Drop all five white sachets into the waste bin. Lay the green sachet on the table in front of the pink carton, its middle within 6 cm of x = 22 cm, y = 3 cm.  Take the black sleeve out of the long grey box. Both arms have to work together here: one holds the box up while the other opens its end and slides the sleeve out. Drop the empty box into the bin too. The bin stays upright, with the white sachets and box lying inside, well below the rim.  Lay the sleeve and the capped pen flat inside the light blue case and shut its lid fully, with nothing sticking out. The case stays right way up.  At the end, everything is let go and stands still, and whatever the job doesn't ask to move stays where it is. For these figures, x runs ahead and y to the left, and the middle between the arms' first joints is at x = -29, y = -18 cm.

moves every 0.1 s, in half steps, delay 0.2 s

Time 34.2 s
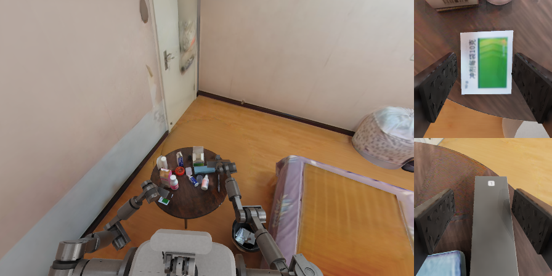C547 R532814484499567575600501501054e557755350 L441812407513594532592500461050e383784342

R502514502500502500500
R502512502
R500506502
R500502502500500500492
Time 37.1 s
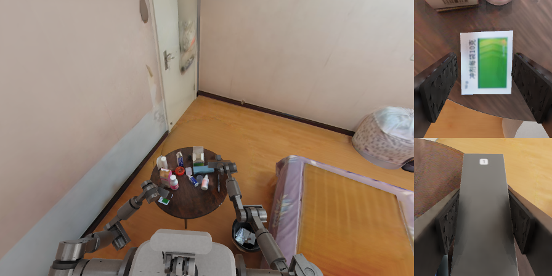C547 R534816484500567574600500500037e558755350 L441812407513594532592500461049e383784342

R500496500
R500496500
hold
hold
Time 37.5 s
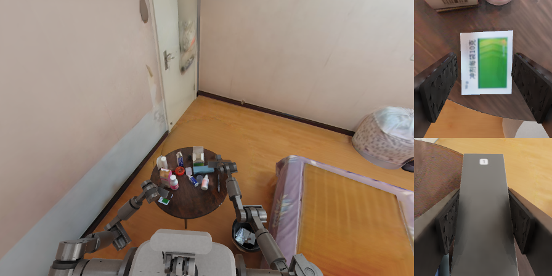C547 R534815484500567574600500500037e558755350 L441812407514594532592500461049e384784342

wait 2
L518494503502496500500e516498505
L565474511504488498500e557486521
L611448519506482496500e600468535
L635426519512480495500e618454540
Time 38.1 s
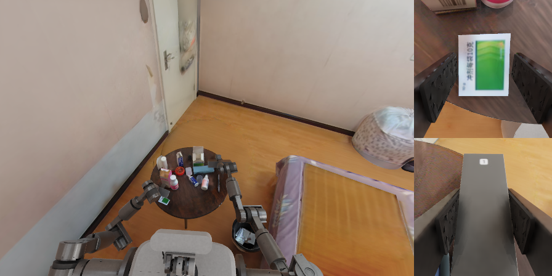C547 R534814484500567574600500500037e558755350 L442812407513594533592500462049e385784342

L625424514514482495500e610452533
L582444506508488498500e573464518
L532476502e530484508
L506494500
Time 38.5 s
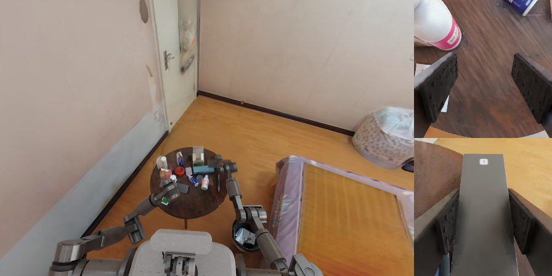C547 R534814484500567574600500500037e558755350 L469797411511591541597499477049e408776349

hold
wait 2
L504502510502498498500e500500500
L514506531506494498500e504496502
L525510557510488498500e510490507
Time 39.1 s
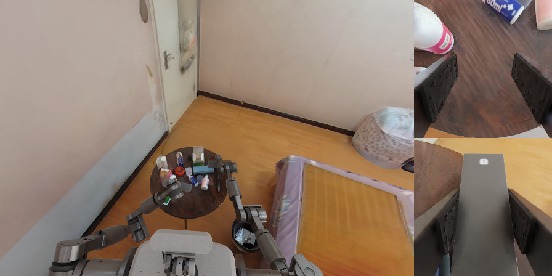C547 R534814484500567574600500500037e558755350 L472795411510590542597499477049e412774350

L532514579514484495500e516484509
L535514596518482495500e519480511
L535516604520482495500e523476513
L531516605522486495500e523476513
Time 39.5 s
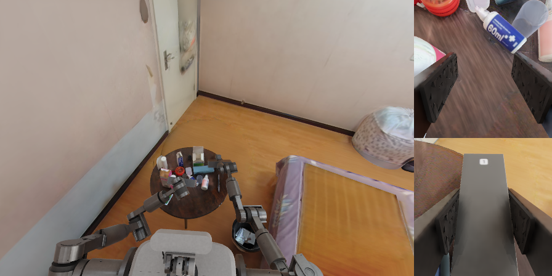C547 R534814484500567574600500500037e558755350 L477799425508586550599498488049e414771352

L527516599522488497500e521476513
L522514587518492497500e523476511
L518512573516496499500e518480509
L513510553512496499500e514484507
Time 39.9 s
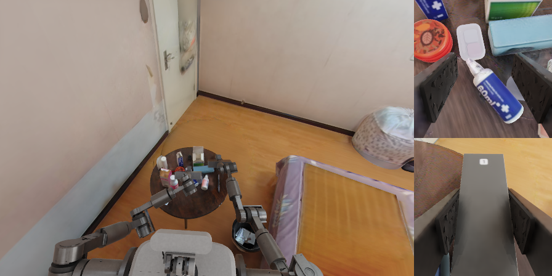C547 R534814484500567574600500500037e558755350 L483803447504577564600496498049e419767354

L505504530506498500500e508492504
L504500510e502498502
hold
hold
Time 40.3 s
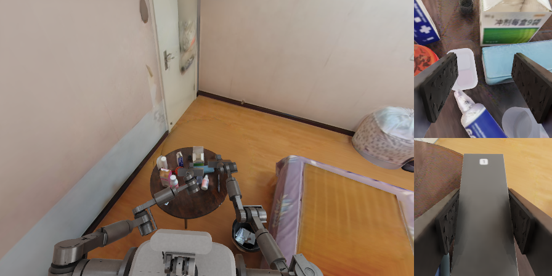C547 R534814484500567574600500500037e558755350 L485805457503572569600495500049e422764355

hold
hold
R501498488500496498490 L498502500500500500492
R503494478500492496490 L498506500500500500492
R503498472500490496490 L496508500500500500484
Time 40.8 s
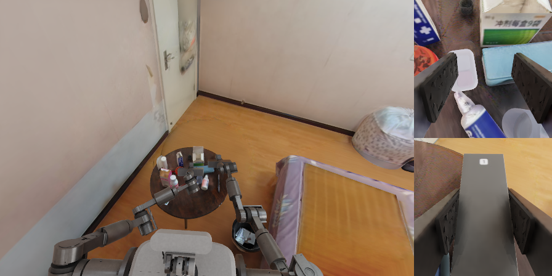C547 R534814484500567574600500500037e557756349 L485804457503572569600495500047e422763356

R501498472502490496490 L496506502500500500484
R501498472500492496490 L496508502500500500484e488496507
R501496474500492496490 L498506500500498500484e488496509
R501496478500492496490 L496506500500498500486
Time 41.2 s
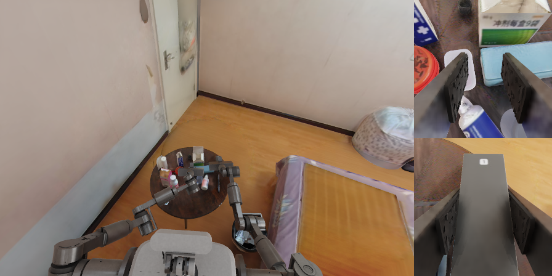C547 R535813478497567574600496508037e557765343 L486805457504572569600495500026e422763356

R503498480500494496490e519526487 L496506500502500500489
R501496482500494498490e523524489 L496506502500500500493
R503496484500494498490 L498506502
R503496484500494498490 L498504500
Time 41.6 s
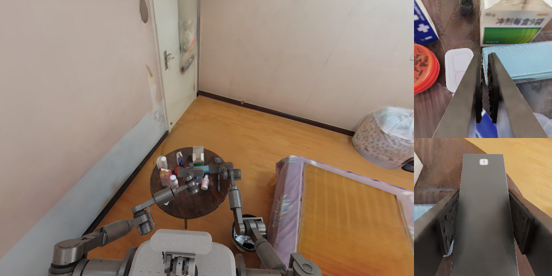C547 R534811473494567574599494514037e558770339 L485806457503572570600495501002e420763356

R501498486500494498490 L498502500
R501498488500496498490 L498504500
R501498488 L498504500
R502498490502498498490e522512497
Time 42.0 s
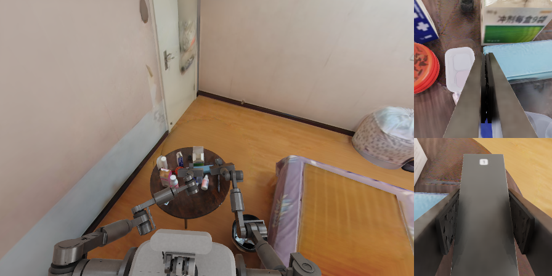C547 R534810470492567574598492518037e560773337 L485807457503572570600495501000e420763356

R502500492502496498490e528512499 L498502500
R504500492 L498504500
R502498492500498498490
R500498496
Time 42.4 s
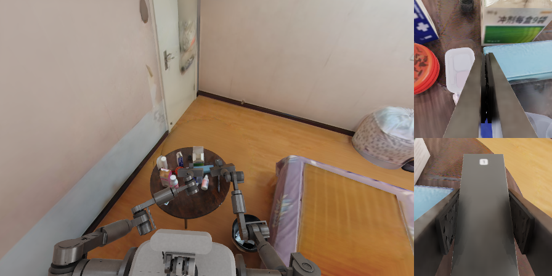C547 R535810468491566574598491520037e563775336 L485807458503572570600495501000e420763356

R498502498 L498502500
R498506498e516502503 L498504500
R500506498e518502505 L498506500
R502504500 L498504500
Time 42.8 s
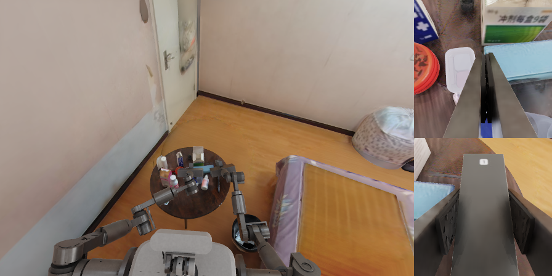C547 R534810467491567574597490521037e563776335 L485807458503572570600495501000e420763356

R500504500 L498504502
hold
R500504498 L498502500
R498504498 L498504500
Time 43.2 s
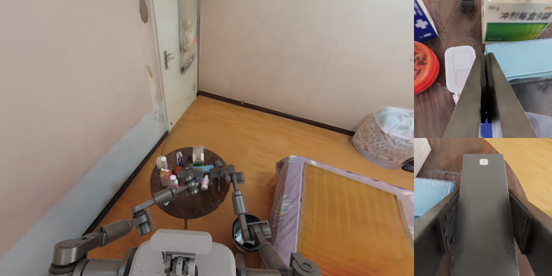C547 R534811467491567574597490521037e565777335 L485808458503572570600495500000e420764356

R498504500e514500505 L498504500502498500500
R498504500e516500505
R502504500 L498504500
R500504498 L498504500
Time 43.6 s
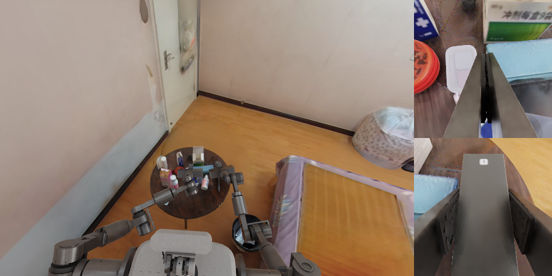C547 R534813466491567574597490521037e566777335 L484809458503571570600494502000e419764356

R500504498
hold
hold
hold
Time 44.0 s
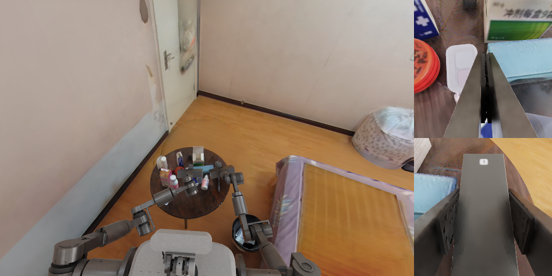C547 R534813466491567574597490521037e567777335 L484810458503571570600494502000e419765356

hold
R500508504 L496510504
R500516506500502500490 L494518508
R500514504 L496524504
R500508502 L500526502
L500518500
R496504498 L502508500
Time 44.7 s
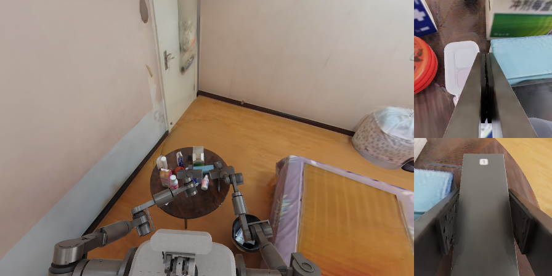C547 R534815467492567574598490520037e567777335 L483813459503571570600494502000e419765355

R494504498 L506504502
R488502499e504498506 L512502501
R482502497e502496506 L514500503
R490500498 L510500502
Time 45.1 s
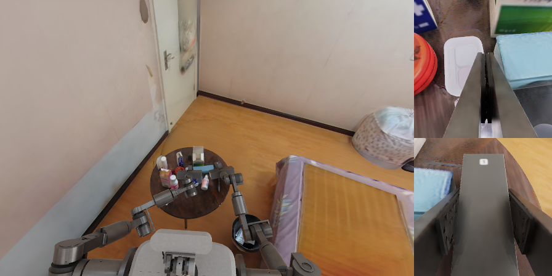C547 R533816467492567574598490520037e567777335 L483816460502571571600495502000e419765355

R496498500 L504500500
R500490498486500499490 L504490496486500497500
R500482494474500495490 L504482494474500495500
R498472496470500495490 L504476492468500494500
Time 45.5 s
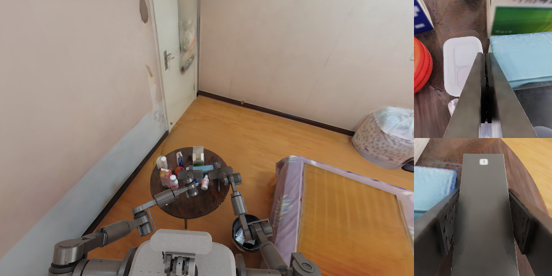C547 R532817466493569572598490520037e567775337 L484816460502572569600495503000e421763356

R498470496468500496490 L504472492466500492500
R500470498466500494490 L504470498468498492500e512402547
R498472502466500494490 L504470502468500494500e520382547
R496476504484500497490 L500478504482500497500
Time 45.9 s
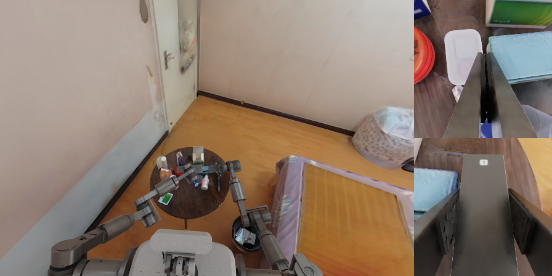C547 R532813465496584554597491522037e564760349 L484812458505587549600491505000e425751362

R490488500 L504488502
R502500500 L500498498
R504500500 L496498498
R506500500 L494500500
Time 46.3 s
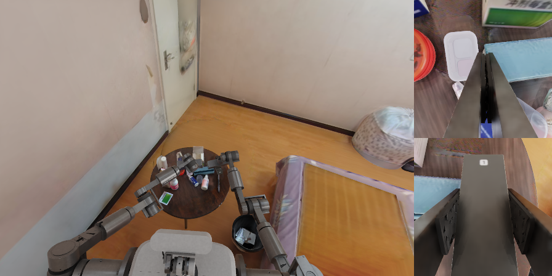C547 R531808465497590544597492523037e560745356 L485808458508592539599490505000e428737367

R508500502 L492502498
R508500502 L492500498e477498511
R508500502 L492500498e477494513
R506500500 L492500500
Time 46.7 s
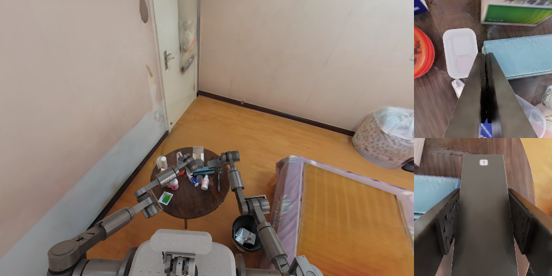C547 R532809465497590544597491523037e560746356 L485809457508592539599489505000e427738367

R506500500 L496500500
R504500500
R504498502 L496500500
R504498502
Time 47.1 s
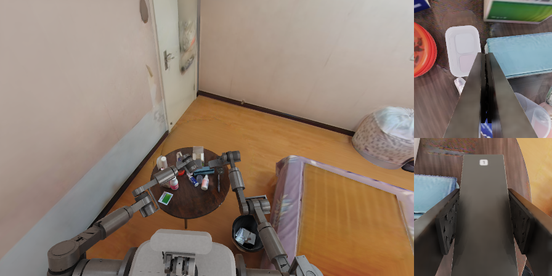C547 R534809466497590544597491523037e561746356 L484809457508592538599489505000e424738369

R504498500
R504498500
R504498502 L498500498
R504500500 L498500498
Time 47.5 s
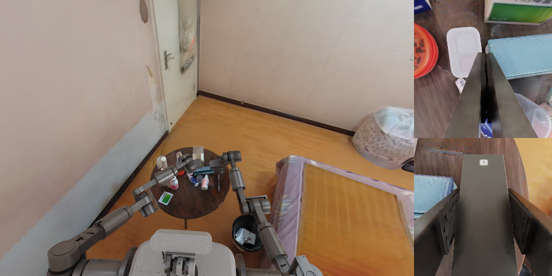C547 R535808466497590544597491523037e561746357 L484809457508592539599489505000e424738369

R504498500 L498500500
R504498502 L498500500
R504500502
R504500500 L496500500
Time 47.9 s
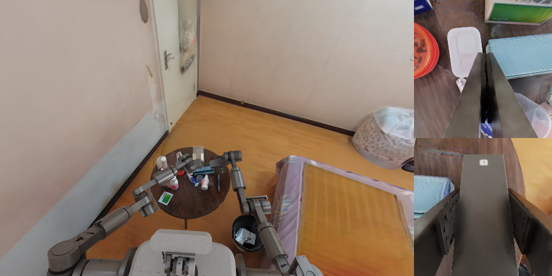C547 R535808466497590544597491523037e562746357 L484808457508592539599489505000e424738369

hold
hold
hold
hold
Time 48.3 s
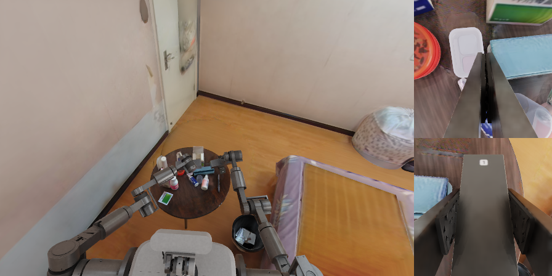C547 R536808466497590544597491523037e562748356 L483808457508592539599489505000e422739369

hold
R494508498512498503490 L498506496514498501500
R488518497524496505490 L498512492526496505500
R490526493518498503490 L494520492518498505500
R496518494520500503490 L498514496520500505500
R500510498530500505490 L498510498528500507500
R494514492530500506490 L506510498532502508500e500572456
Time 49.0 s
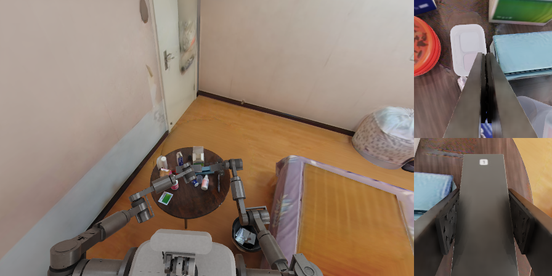C547 R534810466494582557597491523037e562762347 L483810456505585552599491506000e418750365

R488510491530500506490 L512506501532500508500e513570449
R482508491516500503490 L518508497516500503500
R478508491e506510494 L520506497
R484498499e512500505 L510500503
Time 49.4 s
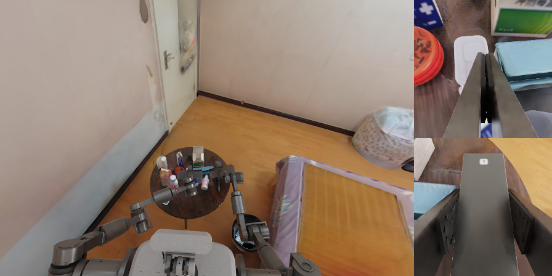C547 R533812465491568573597490521037e563777335 L483812456500572569600495505000e417762358

L504500502e515508487
L504498500e511510487
R498492500494500500490 L504494498494500496500
R498488500486500499490 L504488500486500497500
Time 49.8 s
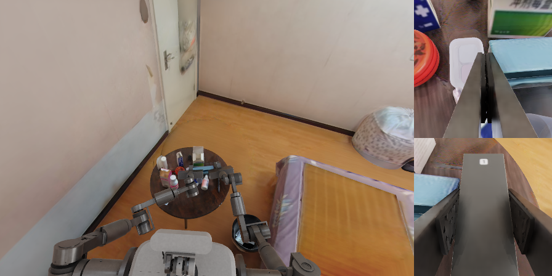C547 R532812465492567573597489520037e564777335 L484812457500571570600495505000e420762357

R498484502484500497490 L504484502482500497500
R498482502484498497490 L504482500482500495500
R498482502482498497490 L504482500484500495500
R500482502482500497490 L504482502482500495500
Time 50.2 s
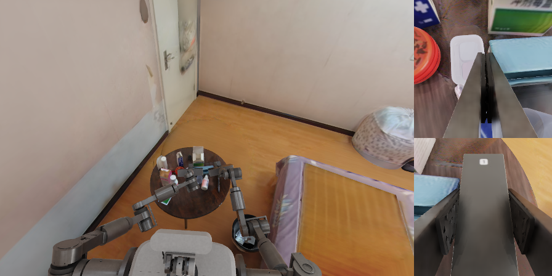C547 R532811464493575566597490522037e563771340 L484811457501579562600494506000e422758359

R500486504490500498490 L504488502490500497500
R498494502 L506492502
R500498500 L502500500e490494508
R502500500 L500500498e487494511
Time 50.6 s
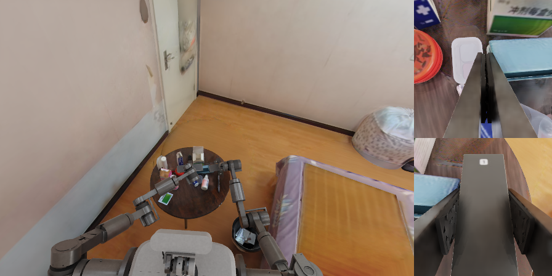C547 R532807465494581559597490523037e562763347 L484808457503584554599492507000e423752363

R506500502 L496498498
R508500502 L494498500
R508500502 L494500500
R508500502 L496500498
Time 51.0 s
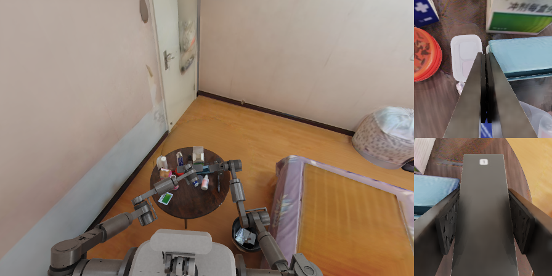C547 R532807465494581558597491523037e562763347 L484808457504584554599492506000e422751363

R508500502 L496500498
R506500502 L496500500
R506498502e512502503 L496500500
R506498502e514502503
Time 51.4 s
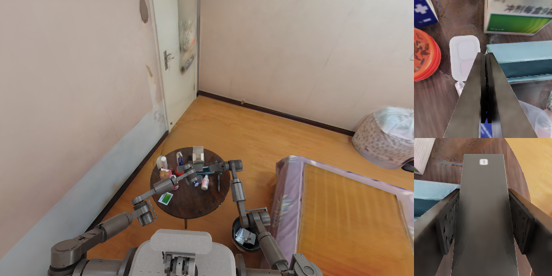C547 R533807465493581558597491524037e563763347 L484807456504584554599491506000e421752363

R508498502
R506498502 L500500498
R506498502 L498500498
R506498502 Le492496506
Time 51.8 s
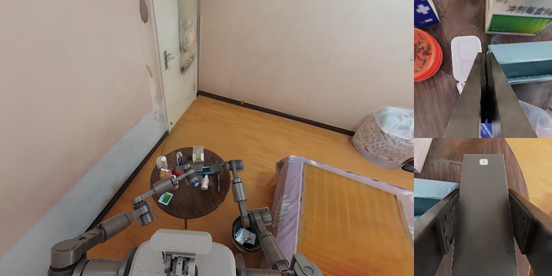C547 R534808465493581558597491524037e565763347 L484807456504584554599491506000e421752364

R506498502 Le492494506
R504498502 L498500500
R506498500
R506498500 L498500500
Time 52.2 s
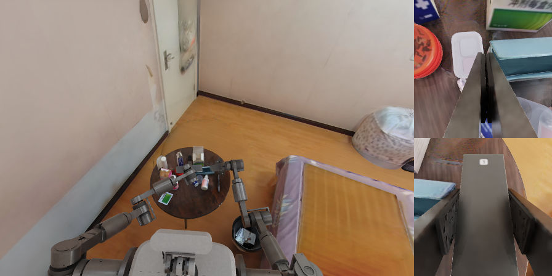C547 R535807465493581558597491524037e565763348 L484808456504584554599491505000e420752364

R506498502
R504498502 L498500498
hold
hold
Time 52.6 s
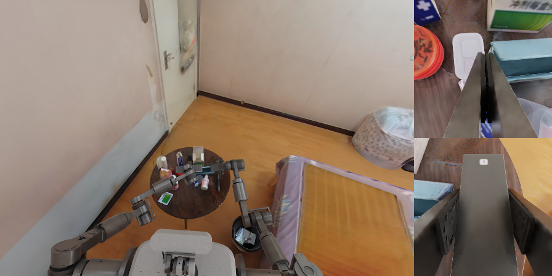C547 R536807465493581558597491524037e566763348 L483808456504584554599491505000e419752364

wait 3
R502500498e502504498
R502498492500494500490e510508498
R503496484498486502490e520512495
R505494474496478502490e528518493
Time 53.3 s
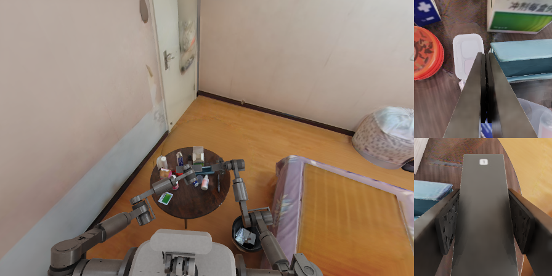C547 R536806465493581558596491525037e567764348 L483807456504584554599491505000e419752364

R502488466498472502490e536522490
R500482458500466504490e541526488
R499478446500458504490e547528484
R499472436504454502490e551528481
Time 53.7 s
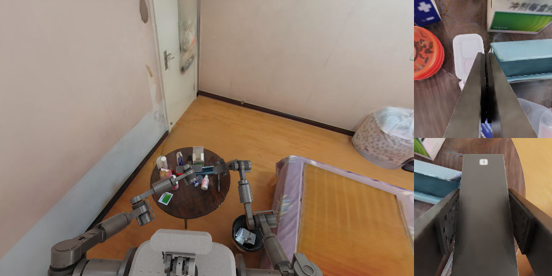C547 R536804460483581555591493540037e572767346 L483807456504584554599491505000e419752364

R498468426508450502490e555530477
R496466416512444499490e557530475
R497462406516442499490e557528473
R499464398518440497490e555526471
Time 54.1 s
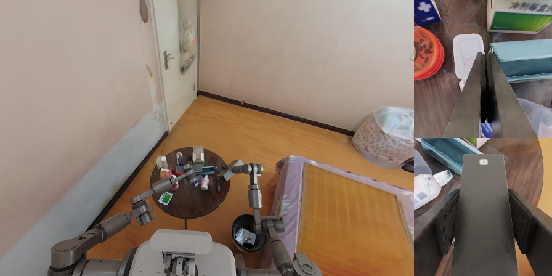C547 R535796444460578547567490573037e584774342 L483807456504584554599491505000e419752364

R501468394520440495490e553522471
R501472396520444495490e551520471
R503476398520448495490e545518474
R505482408518454495490e539516474
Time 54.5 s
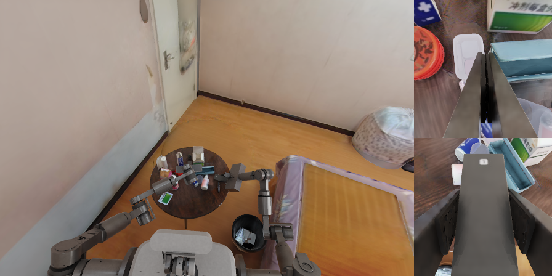C547 R534789425444574537532478592037e594778337 L483807456504584554599491505000e419752364

R506488422514462497490e531512478
R505492442510472498490e523510483
R504496466506486498490e513506489
R501500486e506504494
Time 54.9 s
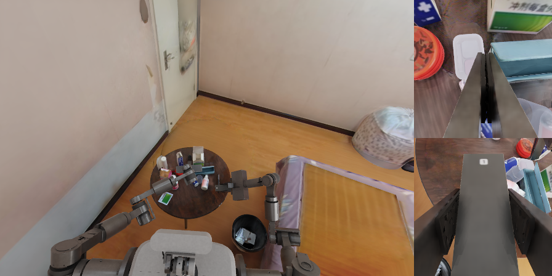C547 R535784404435571525495463593037e603782332 L483807456504584554599491505000e419752364

R500502496
hold
hold
hold
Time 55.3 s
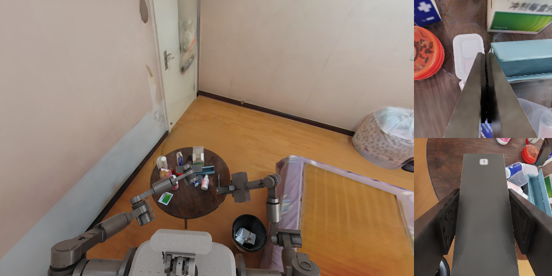C547 R535784401434571523491462592037e604782331 L483807456504584554599491505000e419752364

L504490498500502496500
L510478494500502492500
L512476491500502490500
L508482494500502492500
L514492501500502492500
L524496507500504490500
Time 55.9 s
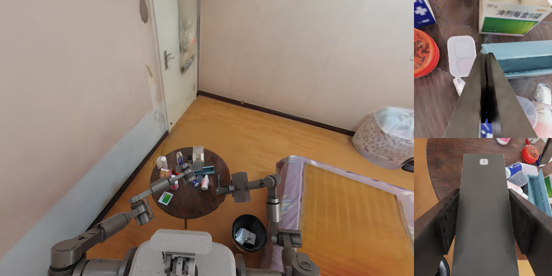C547 R535784401434571523491462592037e604782331 L485803455510583554599485504000e417753364

L526498505500504490500
L524498505500502492500
L526496505500502492500
L528496505500504490500e496490506
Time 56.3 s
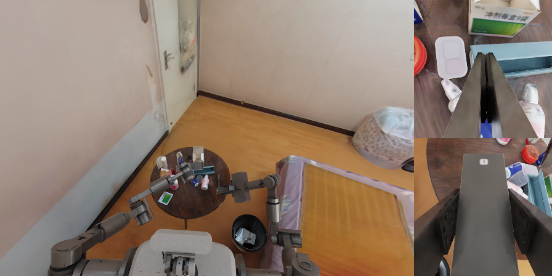C547 R535784401434571523491462592037e604782331 L489803456516583553598479503000e416753364

L526496507500504490500e494488508
L524496507500502492500
L524500505
L526502503
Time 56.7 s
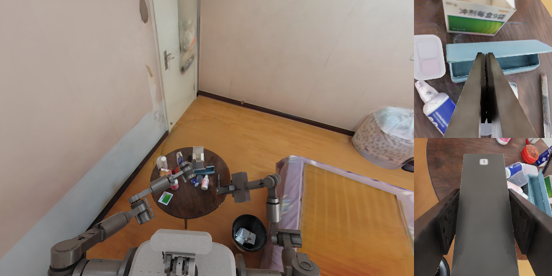C547 R535784401434571523491462592037e604782331 L495802456524582552596472500000e417751365

L530502501
L528502503
L526500503
L524500501e514482503
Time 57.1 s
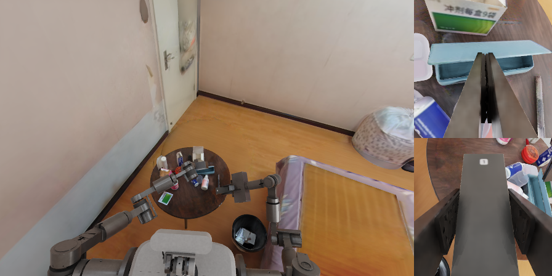C547 R535784401434571523491462592037e604782331 L500803457524582552596471500000e421749365

L522500501e512482503
L518502503
L518502501
L512500499
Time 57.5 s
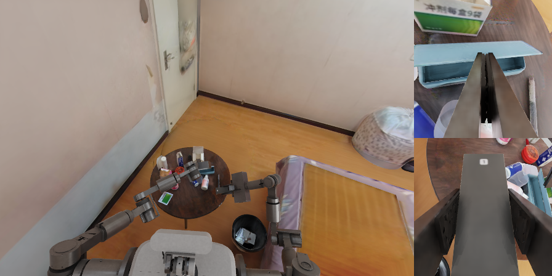C547 R535784401434571523491462592037e604782331 L504803458524582552596472500000e425745365

L504504500
L502510498
L504510496
L504510498
